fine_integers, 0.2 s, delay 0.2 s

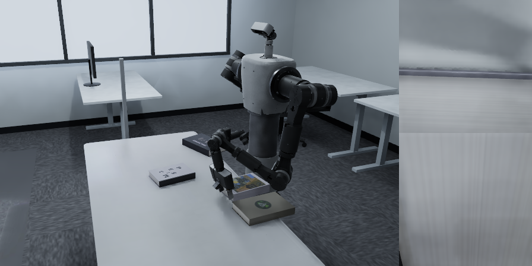R 110 -443 22, 90 43 0, 0 0 -100, 44. L 319 220 34, -26 -4 -96, 15 -99 0, 80. Camera 985 1678 929, -32 -88 -34, -94 34 0
11014,-44284,2182,-13863,8714,-8744,4374,31927,21997,3394,30869,2337,-4133,8000

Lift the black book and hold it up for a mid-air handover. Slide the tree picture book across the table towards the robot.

11026,-44285,2525,-13863,8712,-8739,0,31890,21988,3453,30876,2338,-4146,8000
